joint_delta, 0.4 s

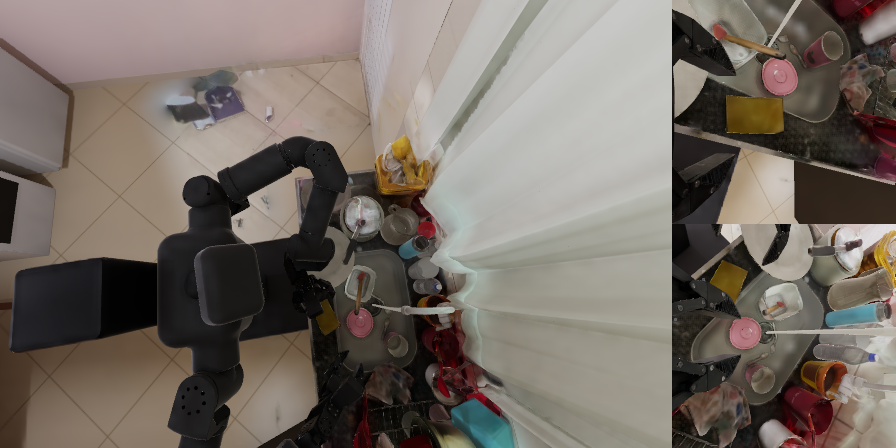R joints -102 -109 86 -147 -97 62 1, 322 -277 319, 44 36 -82, 64 -77 0, 50. L joints 78 161 60 -135 115 19 44, 226 -104 196, 18 -50 -85, -94 -34 1, 100. Camera 297 -35 1223, 3 21 -98, 99 -12 0

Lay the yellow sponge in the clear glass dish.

R500500500500500500500501 L520508501514476506498499
